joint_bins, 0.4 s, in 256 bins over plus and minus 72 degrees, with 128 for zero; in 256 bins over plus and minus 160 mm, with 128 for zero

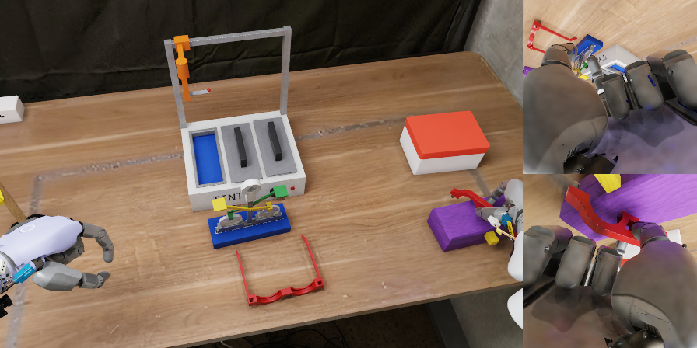R joints -81 -39 3 -128 -32 -61 7, 458 -458 81, 34 7 -94, -38 92 -6, 9, tips -57 -151 226, -55 -168 227, -30 -142 132, -9 -145 128, 10 -152 121. L joints 91 67 -24 -108 5 -26 -20, 429 261 191, -7 -41 -91, 98 -19 1, 18, tips -53 158 213, -52 184 215, -24 158 120, -4 160 116, 15 165 107. Camera 37 98 885, 59 -13 -79, -22 -98 0

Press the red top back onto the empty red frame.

121 121 128 114 126 127 134 0 128 128 128 128 128 128 128 128 128 128 128 128 128 128 128 128 128 128 128 128 128 128 53 128 128 128 128 129 128 128 128 128 128 128 128 128 128 128
